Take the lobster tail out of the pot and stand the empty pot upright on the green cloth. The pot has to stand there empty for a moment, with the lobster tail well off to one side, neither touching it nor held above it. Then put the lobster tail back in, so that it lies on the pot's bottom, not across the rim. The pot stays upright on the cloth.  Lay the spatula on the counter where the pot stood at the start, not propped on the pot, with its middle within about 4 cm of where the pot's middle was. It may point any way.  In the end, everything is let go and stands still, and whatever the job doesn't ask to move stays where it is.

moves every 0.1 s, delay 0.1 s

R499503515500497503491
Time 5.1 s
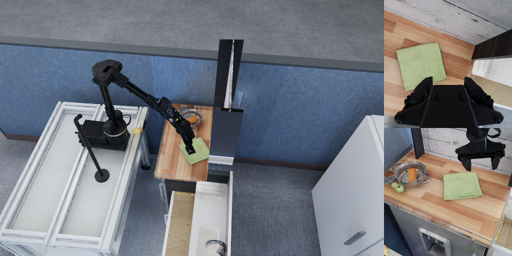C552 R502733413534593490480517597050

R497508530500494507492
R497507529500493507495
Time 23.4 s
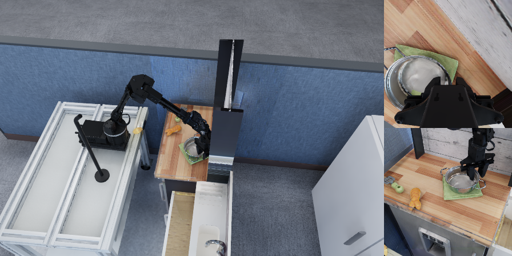C552 R513753418501600501435499576027

R492467514499501499508
R484480523499502498500
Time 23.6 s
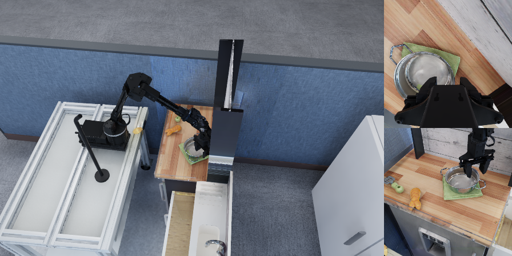C552 R512747419501600502436499577037

R478491527499501499500
R477496530499500500500
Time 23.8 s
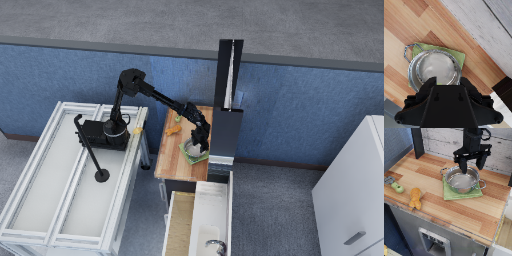C552 R508744423500600502438499579037

R477497530499501499500
R478498529499501499500
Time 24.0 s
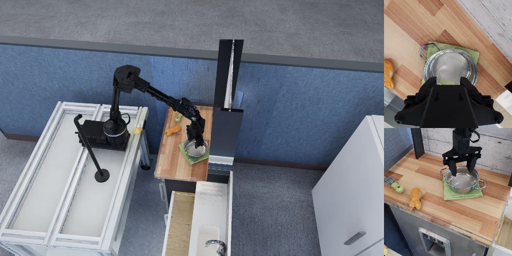C552 R504744428500600502440499580037

R477498529499501499500
R477498530499501499500
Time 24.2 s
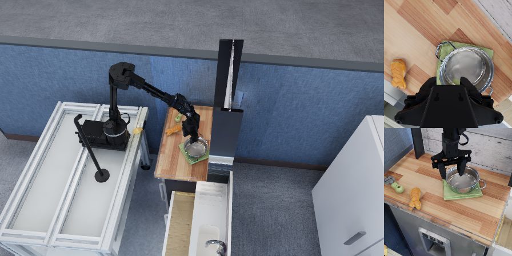C552 R499744433500600502442498581037

R477499529
R478499529499500499500
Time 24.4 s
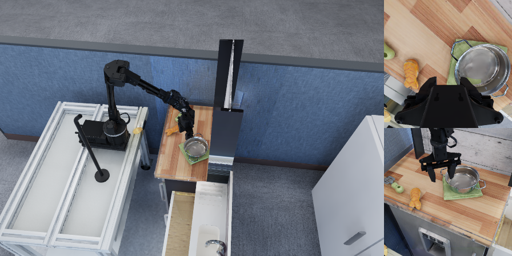C552 R494744439500600502444498583037

R479500526
R482500522498500499500
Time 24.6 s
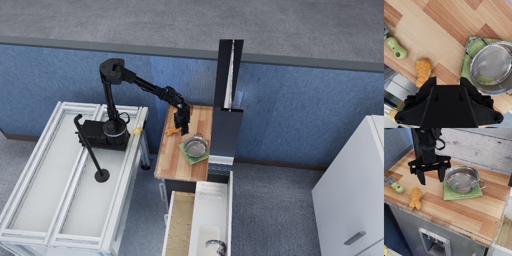C552 R490744444500600502445498584037

R486499518
R493499511
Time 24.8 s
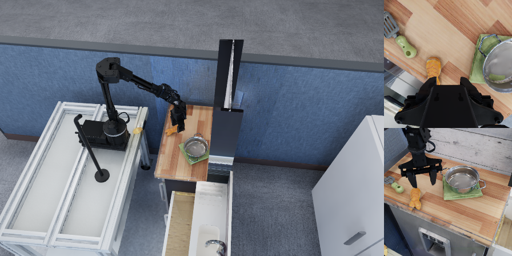C552 R486744449500600501447499585037

R495503508
R495507506500500499500
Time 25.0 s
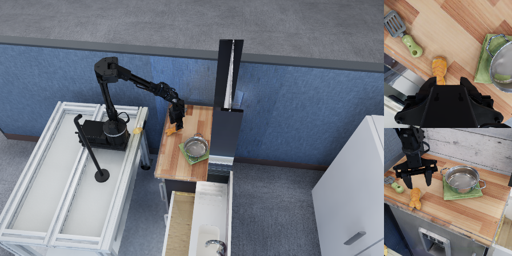C552 R485745450500600501446499584037

R495508507
R495507506499500500500
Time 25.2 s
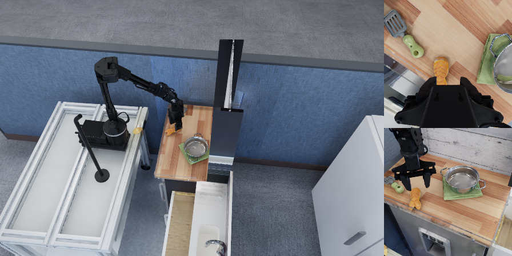C552 R484746451501600501446500584037

R496505506
R496506505499500501500
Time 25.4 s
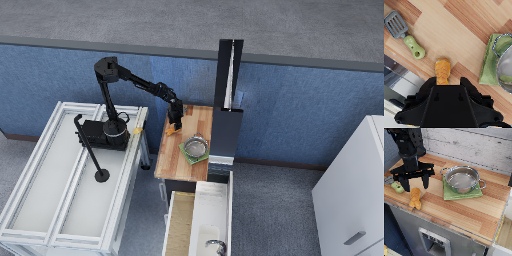C552 R484747452502600501447500585037

R496506505
R496507505
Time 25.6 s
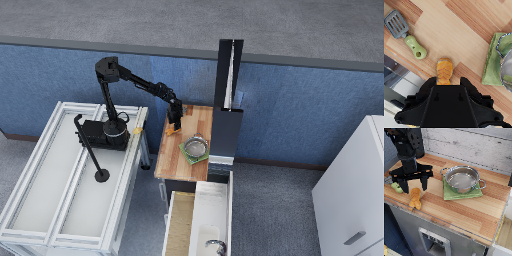C552 R483748452501600501448500585037

R497504503
R498502502
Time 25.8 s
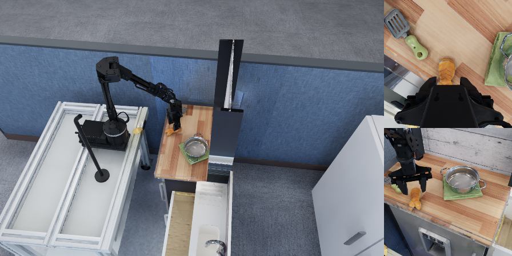C552 R483749453501600501448499585037

hold
hold
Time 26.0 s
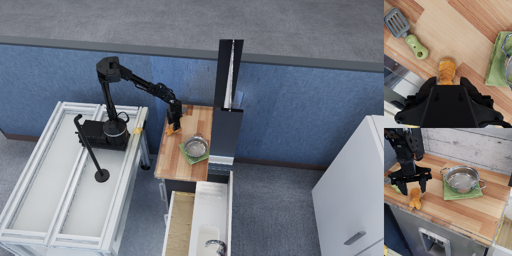C552 R483749453501600501448499585037

hold
hold
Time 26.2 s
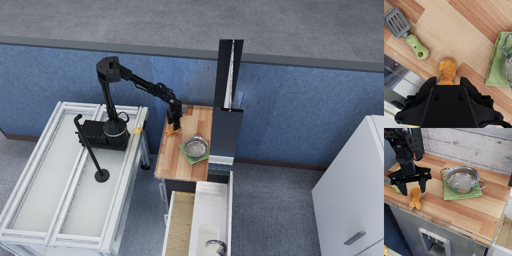C552 R482749453501600501447500585037

hold
hold
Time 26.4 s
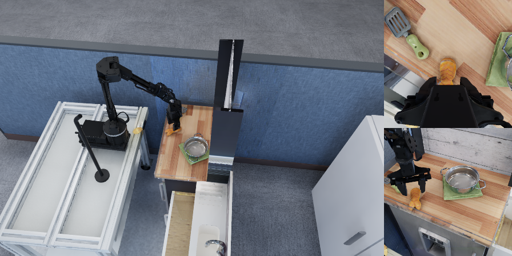C552 R482749453501600500447500585037

hold
R500511501
R501521501501499500500
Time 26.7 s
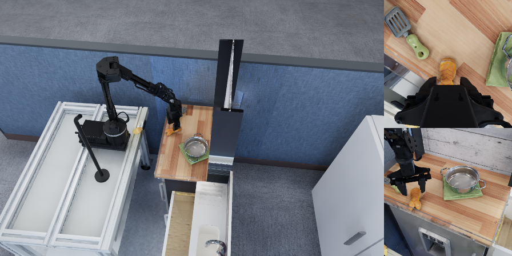C552 R483750453502600501447500585037

R498523500
R498519500
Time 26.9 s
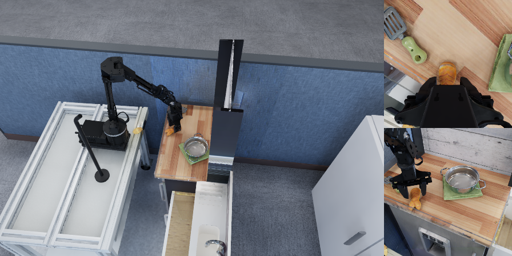C552 R483755453502600500447501585037

R499510500500500501462
R499504501501500501462
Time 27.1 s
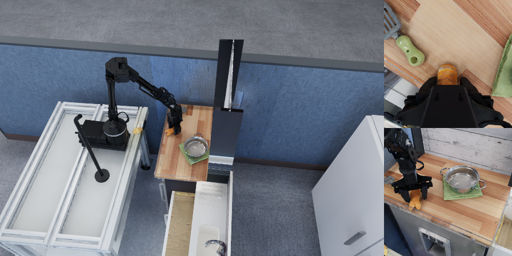C552 R483757453502600500447501585030

R499500501501500500476
R499500500501500500480
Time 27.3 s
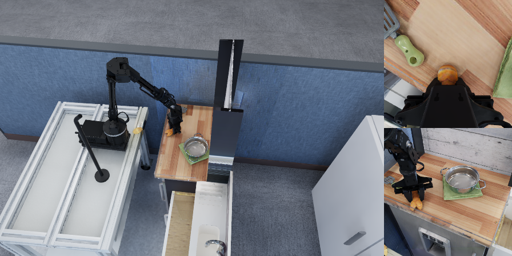C552 R483758453501600500446501584020

R500500501501500500480
R500500501500500500480
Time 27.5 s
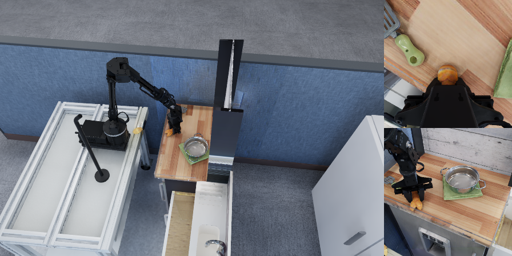C552 R483758453501600500446500584020

R501487500
R503474500
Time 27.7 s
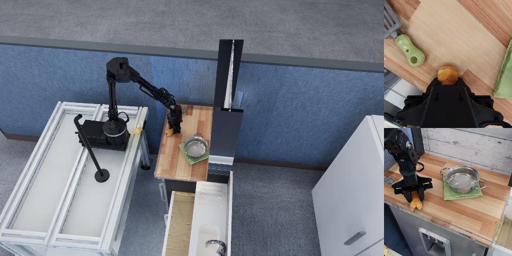C552 R482758453501600500446500584020

R503464499500501499490
R506458498500502497490
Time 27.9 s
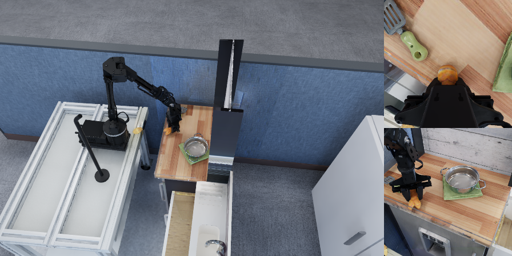C552 R481752453499600501446499584020

R505472498500502498490
R505488499
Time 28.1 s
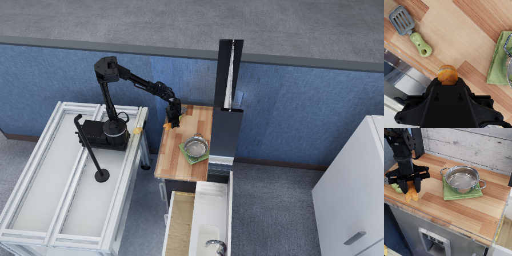C552 R482746454500600501446499584020

R503496498
R502497498
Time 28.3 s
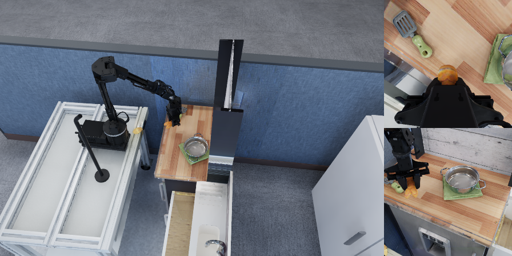C552 R482745454501600501446500584020

R502497498
R502497498
R502498499
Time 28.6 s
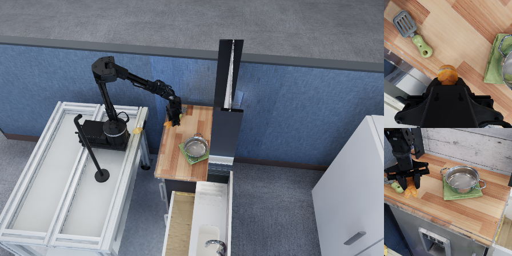C552 R482745454501600501446500584020

R501499499
hold
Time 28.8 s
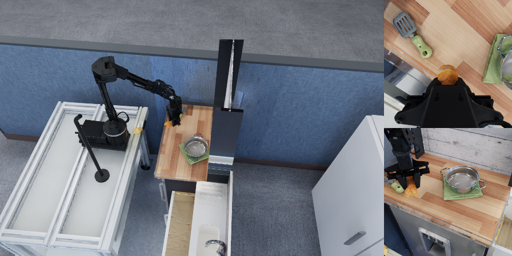C552 R483745454501600501446500584020

hold
R508500491500495500490
R516501483501490501490
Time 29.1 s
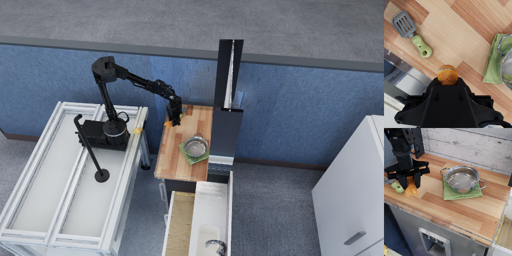C552 R483744453502600501445500584020

R522501475501488501490
R524502472501488501490
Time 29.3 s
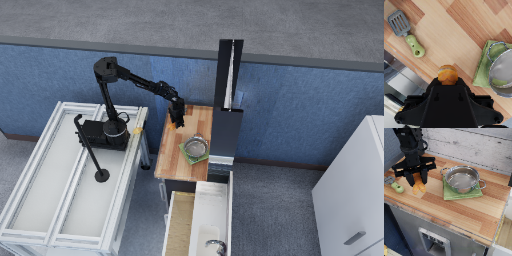C552 R487744449502600500437501578020

R517502480501492501490
R517501481501492500490
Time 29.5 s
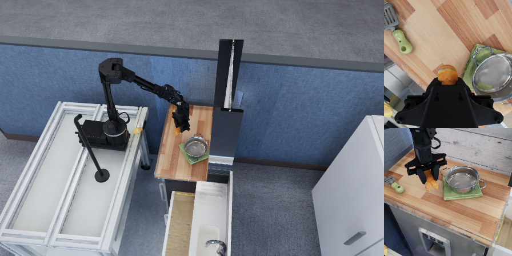C552 R491744443502600500431501572020

R521501478501488501490
R518501481501492500490
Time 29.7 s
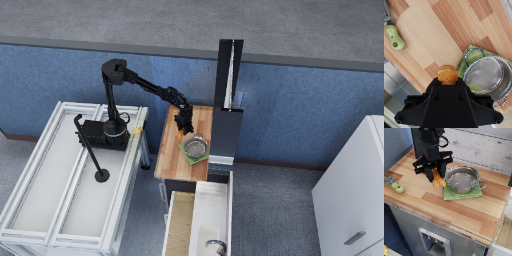C552 R495744439502600500425501566020

R518502480502492500490
R521501478502488501490
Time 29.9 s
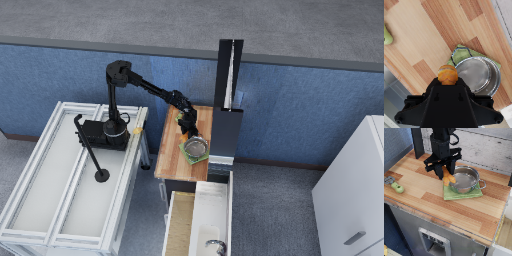C552 R499744434501600500419501559020

R518502481501492501490
R514509485501493500490
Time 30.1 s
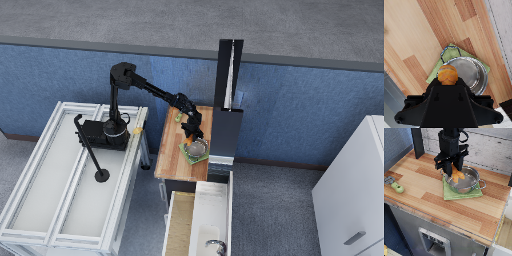C552 R503743430501600500416501555020

R514513488501490499490
R510511492501494499490
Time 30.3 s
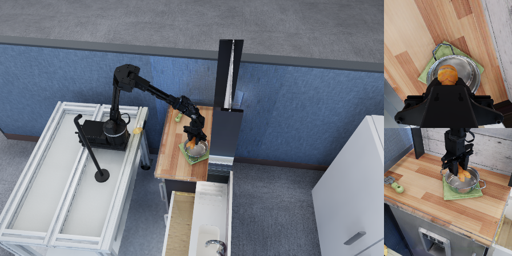C552 R506746427500600500412500547020

R503513497
R500515501
